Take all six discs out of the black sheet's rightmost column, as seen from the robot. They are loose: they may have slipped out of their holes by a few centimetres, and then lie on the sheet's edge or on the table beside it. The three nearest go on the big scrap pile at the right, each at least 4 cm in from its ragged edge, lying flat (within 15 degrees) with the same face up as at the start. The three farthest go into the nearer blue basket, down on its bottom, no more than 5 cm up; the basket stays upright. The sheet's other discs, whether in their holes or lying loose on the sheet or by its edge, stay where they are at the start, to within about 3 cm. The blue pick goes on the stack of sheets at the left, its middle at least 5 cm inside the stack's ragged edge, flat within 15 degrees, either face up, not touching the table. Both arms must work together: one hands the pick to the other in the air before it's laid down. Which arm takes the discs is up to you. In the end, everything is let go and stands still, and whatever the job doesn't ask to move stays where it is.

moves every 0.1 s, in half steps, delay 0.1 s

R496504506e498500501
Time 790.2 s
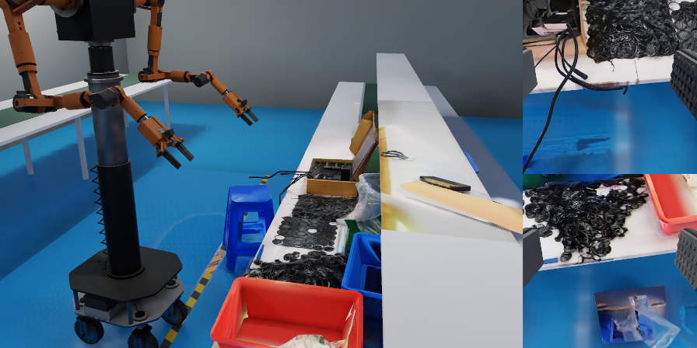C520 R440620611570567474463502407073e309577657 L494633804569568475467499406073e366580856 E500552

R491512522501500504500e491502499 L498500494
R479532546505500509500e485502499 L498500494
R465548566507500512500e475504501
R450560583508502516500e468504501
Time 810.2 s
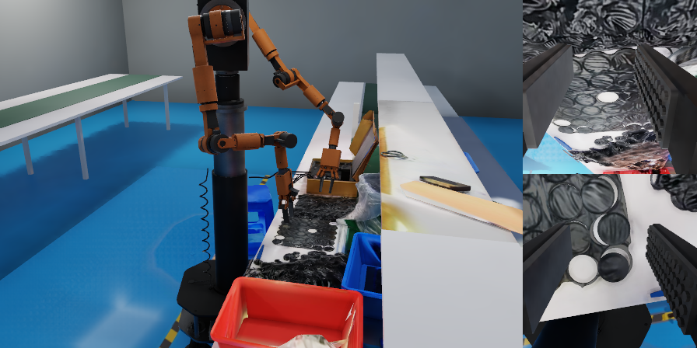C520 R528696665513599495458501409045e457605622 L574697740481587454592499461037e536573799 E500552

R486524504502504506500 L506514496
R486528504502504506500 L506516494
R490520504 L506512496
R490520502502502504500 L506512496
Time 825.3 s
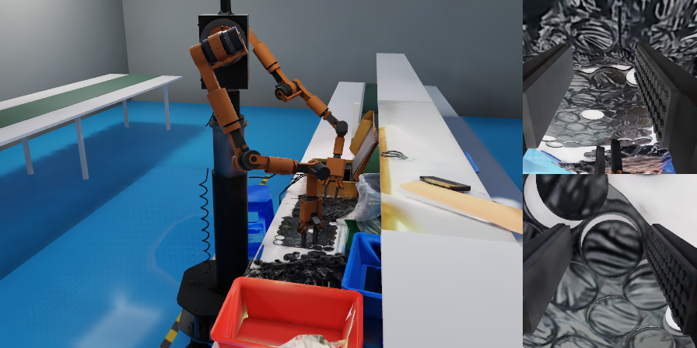C520 R548722661499600500413499451045e484621623 L579706736482587454592499462037e539585797 E500552

R500504500500500500485
R500502500500500500485
R500502500500500500489
hold
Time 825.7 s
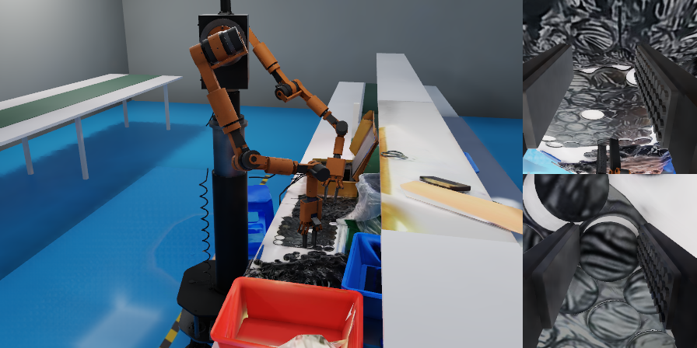C520 R548723661499600500413499451034e484621624 L579706736482587454592499462037e539585797 E500552

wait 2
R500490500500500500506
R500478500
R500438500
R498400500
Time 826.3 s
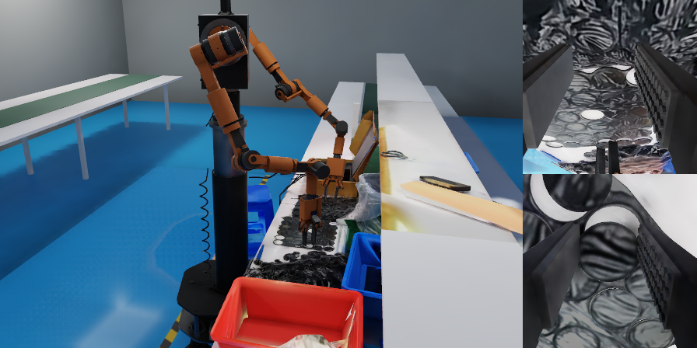C520 R548716662499600500413499450034e484620623 L579706736482587454592499462037e539585797 E500552

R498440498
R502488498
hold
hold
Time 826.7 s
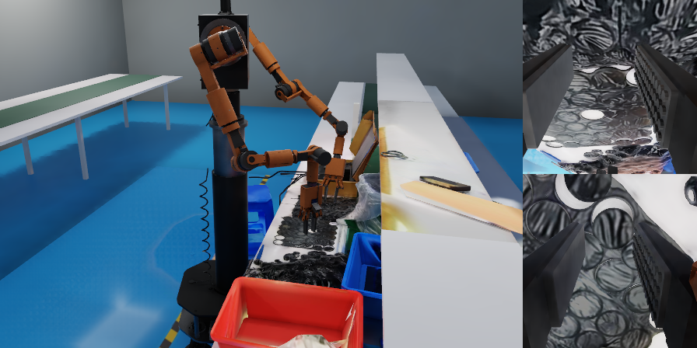C520 R548708662499600500413499451029e484620621 L579706736482587454592499462037e539585797 E500552

R500500500
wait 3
R500522500500500500516
R498538502500500500516
R498536504500500500512
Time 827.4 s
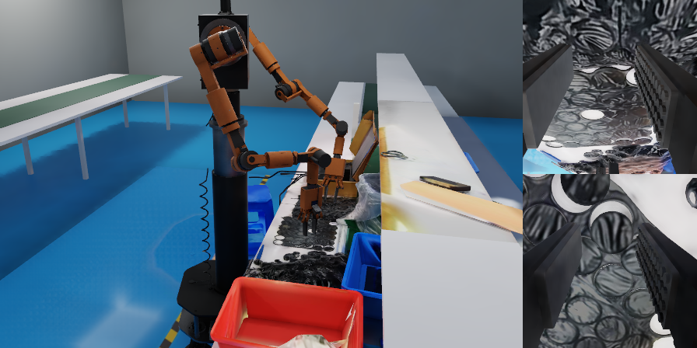C520 R548712661499600500413499451042e483620621 L579706736482587454592499462037e539585797 E500552

R500530504
R500524502
R498514502
R500510502
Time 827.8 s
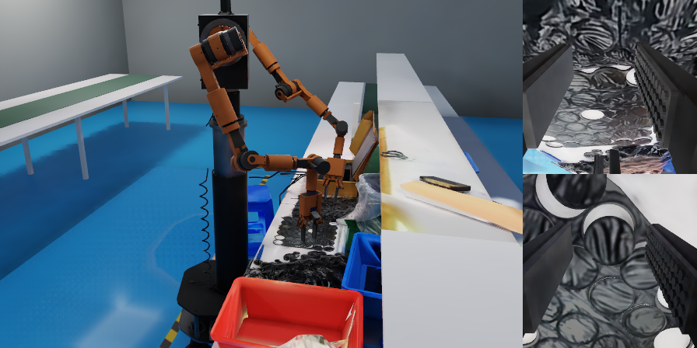C520 R548716661499600500413499451044e483621622 L579706736482587454592499462037e539585797 E500552

R500512500
R500512500
R500512500
R500510502
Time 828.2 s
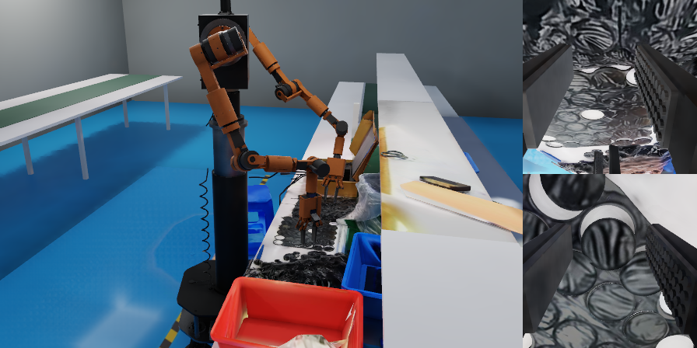C520 R547719661499600500413499451044e483621623 L579706736482587454592499462037e539585797 E500552

R500510502
R502512500
R500508500
hold
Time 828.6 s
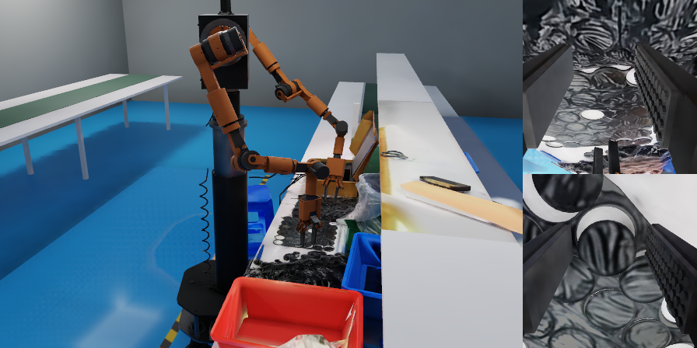C520 R547721661498600500413499451044e483621623 L579706736482587454592499462037e539585797 E500552

hold
hold
R502504500
R504508500
R502508500
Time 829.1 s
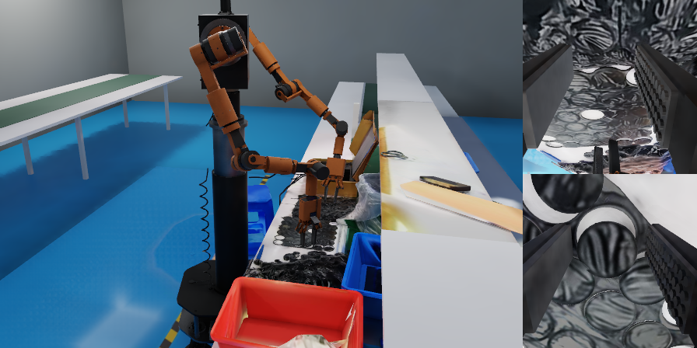C520 R548722661498600500413499451044e484621623 L579706736482587454592499462037e539585797 E500552

R500506500
R500504500
R500504502
R498504506
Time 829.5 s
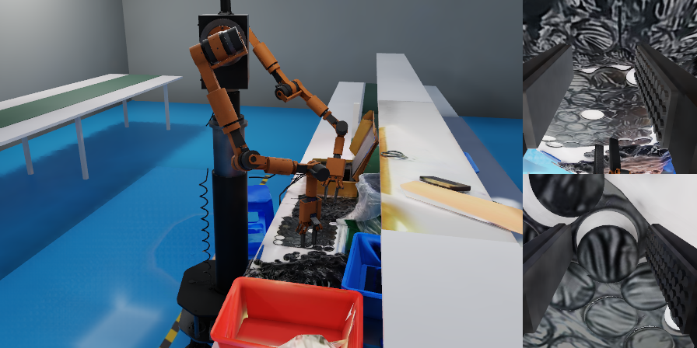C520 R548723661498600500413499451044e484621624 L579706736482587454592499462037e539585797 E500552

R496502508
R496502508
R496502508
R496502506
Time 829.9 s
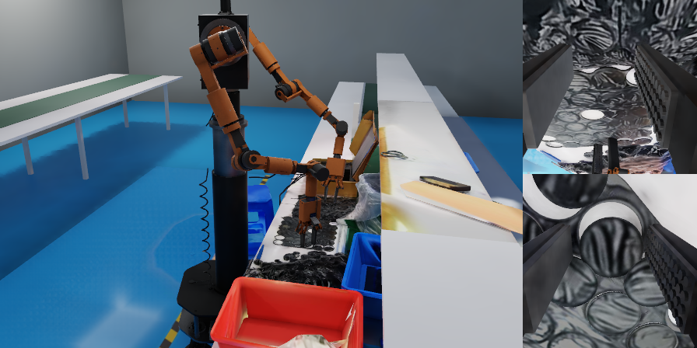C520 R547723663499600500413499451044e484621625 L579706736482587454592499462037e539585797 E500552

hold
hold
hold
hold
R500500500500502498485
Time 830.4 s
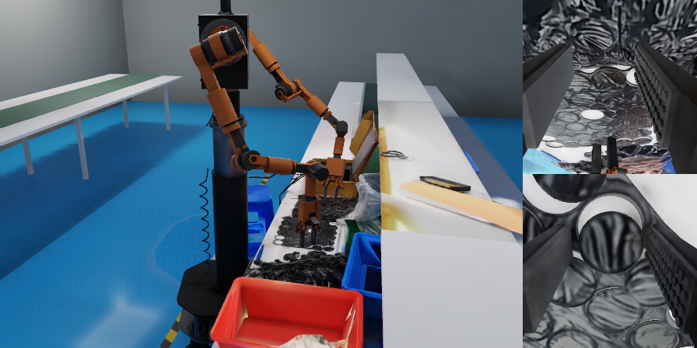C520 R547723663499600500413499451044e484621625 L579706736482587454592499462037e539585797 E500552

R500500500500502498485
R500502498500500500490
hold
hold
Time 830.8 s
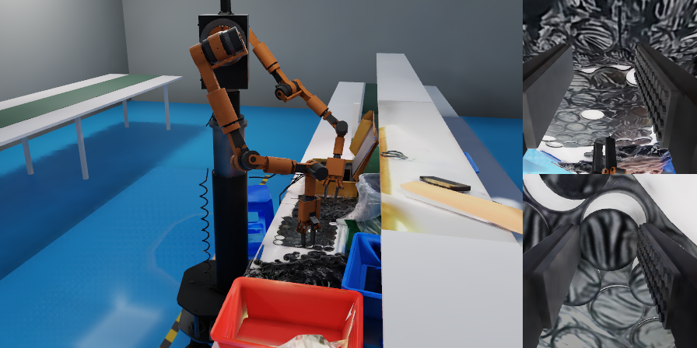C520 R547723664499600500413500451034e483621625 L579706736482587454592499462037e539585797 E500552

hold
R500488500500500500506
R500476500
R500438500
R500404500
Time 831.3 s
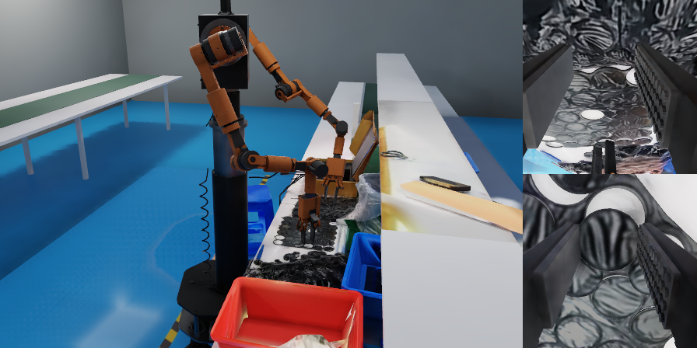C520 R547716664499600500413499451034e483621624 L579706736482587454592499462037e539585797 E500552

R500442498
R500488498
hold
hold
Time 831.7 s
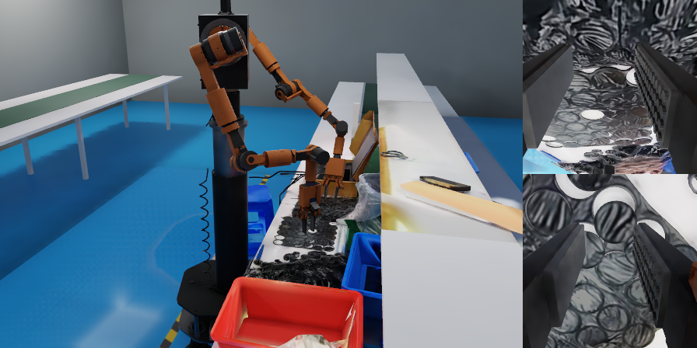C520 R547708664500600500413500451029e483621622 L579706736482587454592499462037e539585797 E500552

hold
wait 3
R500522498500500500517
R498540496500500500517
R498538496500500500513
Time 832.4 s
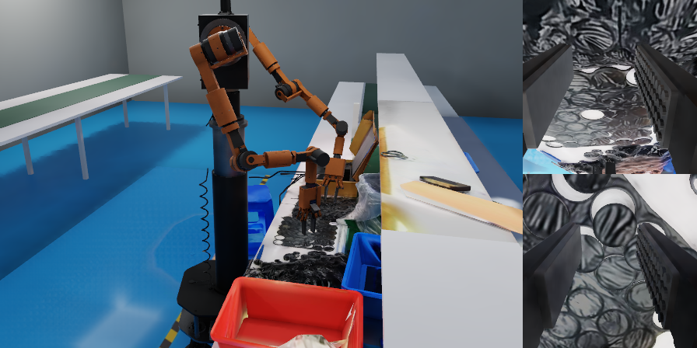C520 R547712663499600500412500452043e483621622 L579706736482587454592499462037e539585797 E500552

R500530498
R500522498
R500518500
R500516500
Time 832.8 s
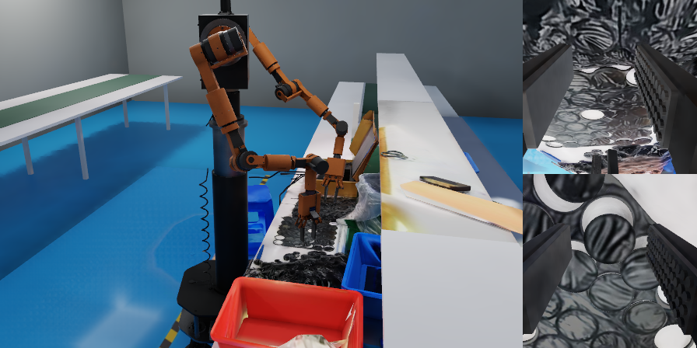C520 R547717662499600500412499452045e482621623 L579706736482587454592499462037e539585797 E500552

R500514500
R500512500
R500512500
R500512500
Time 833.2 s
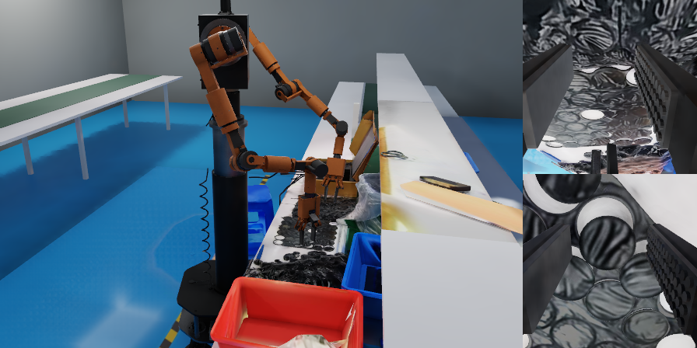C520 R546720662499600500412499452045e482621623 L579706736482587454592499462037e539585797 E500552

R500510500
R500508500
R500504502
hold
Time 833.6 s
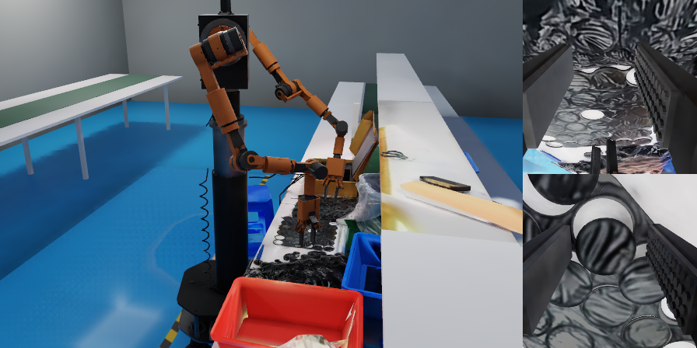C520 R546721662499600500412499452045e482621624 L579706736482587454592499462037e539585797 E500552

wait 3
R502504500
R502508502
R502508502
R500506502
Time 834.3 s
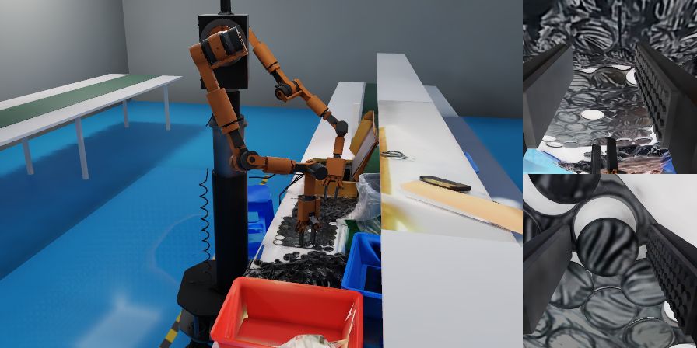C520 R547722663499600500412499452045e483621624 L579706736482587454592499462037e539585797 E500552

hold
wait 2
R500502500
R500504500
hold
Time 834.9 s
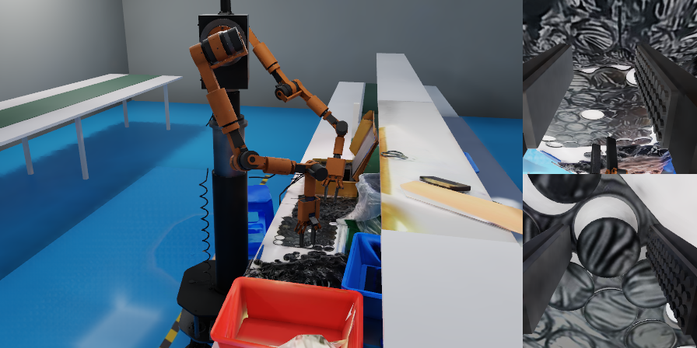C520 R547723663499600500412499452045e483621624 L579706736482587454592499462037e539585797 E500552

hold
R500504500
hold
hold
R500500500
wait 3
R498500502
R498500504
R498500504
R496502506
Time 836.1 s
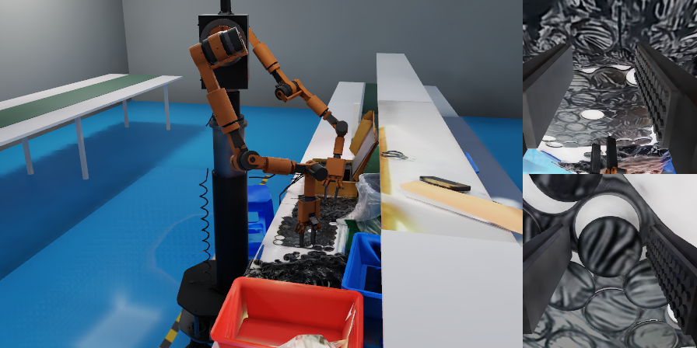C520 R547723663499600500412499452045e483621625 L579706736482587454592499462037e539585797 E500552

R498502504500500500484
R500500500500500500484
R500500500500500500489
hold
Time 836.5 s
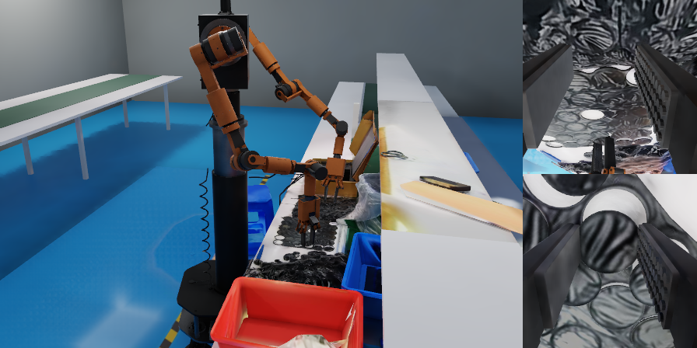C520 R547723664500600500413500451033e483621625 L579706736482587454592499462037e539585797 E500552

hold
hold
R498502500500500500506
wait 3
R500500500500500500509
hold
hold
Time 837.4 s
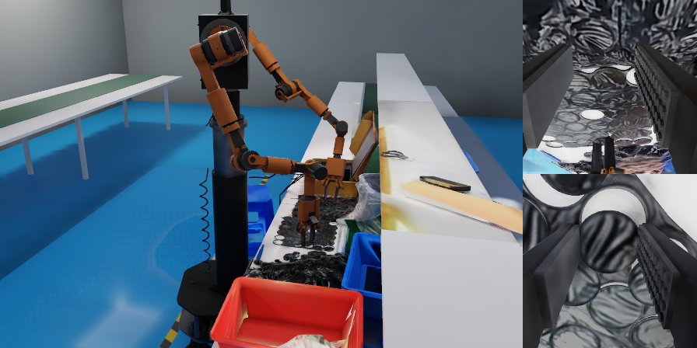C520 R547723664500600500413500451034e483621625 L579706736482587454592499462037e539585797 E500552

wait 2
R500498500
R500496500
R500492500
R500486500
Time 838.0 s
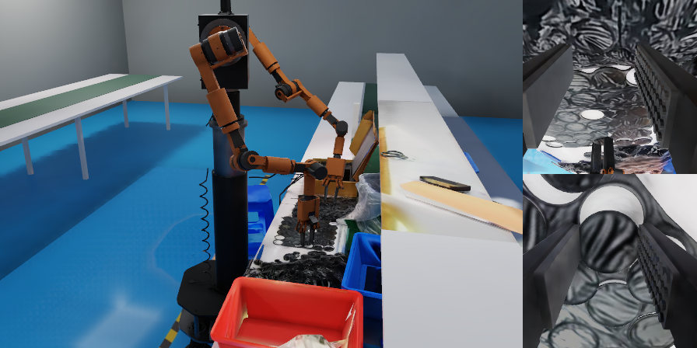C520 R547722665500600500413500451034e483621625 L579706736482587454592499462037e539585797 E500552

R502492500
hold
hold
hold
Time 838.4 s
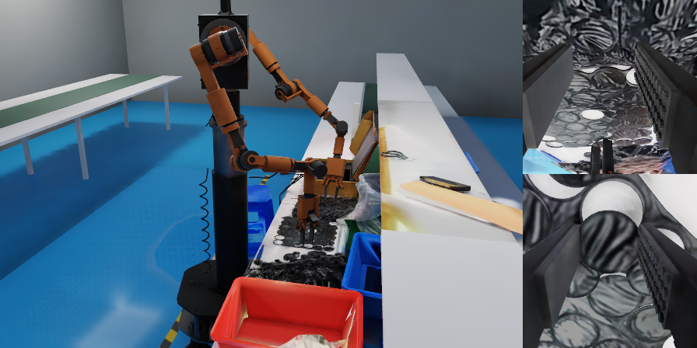C520 R546721665500600500413500451034e482621624 L579706736482587454592499462037e539585797 E500552

hold
R500452500
R500404500
R502438500
R500488498
hold
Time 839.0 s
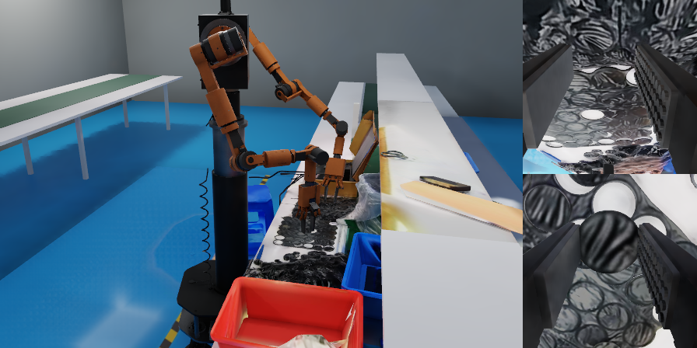C520 R547708665500600500413500451034e482621622 L579706736482587454592499462037e539585797 E500552

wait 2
R504500494500498500500e502500496
R518496476500492496500e504498484
R536490450498484492500e506494466
R550484426496478490500e510490452
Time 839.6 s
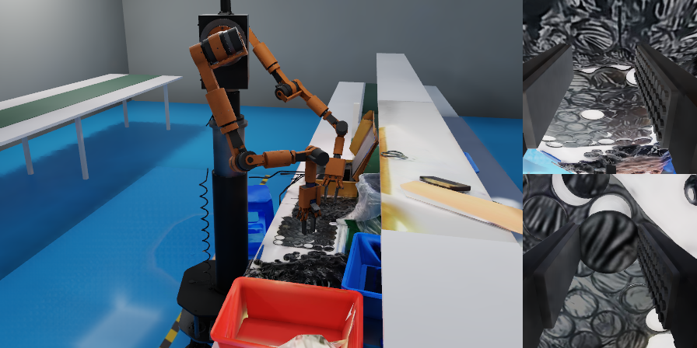C520 R550708659502600500416501445034e483620618 L579706736482587454592499462037e539585797 E500552

R562476408496472488500e510486440
R570468392494468484500e508482432
R574458382490466482500e506476426
R575450376488464482500e508472422
